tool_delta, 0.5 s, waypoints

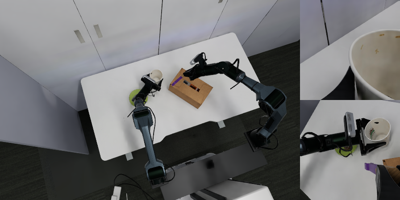R 201 1120 479, -70 70 15, 56 40 72, 16. L 43 1374 561, 53 26 81, 84 0 -54, 77. Camera 1455, 0 96 28, 100 0 0

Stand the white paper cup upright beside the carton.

R518502521501501485484 L503499500501501501499
